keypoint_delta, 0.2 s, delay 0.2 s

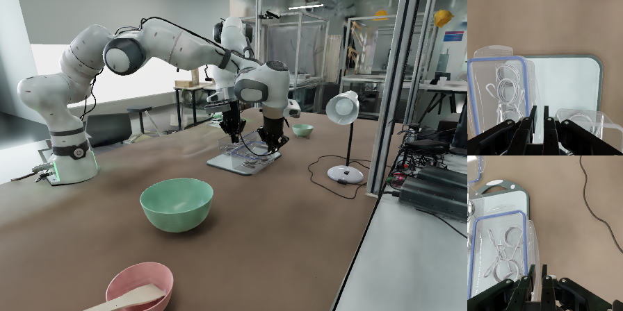R 150 361 1013, 5 92 38, 78 20 -59, 14. L 4 356 1128, 16 98 -11, -80 19 57, 13. Camera 465, 0 36 93, 100 1 0

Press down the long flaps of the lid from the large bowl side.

R499497504504499502497498508 L500499501498502500505499495
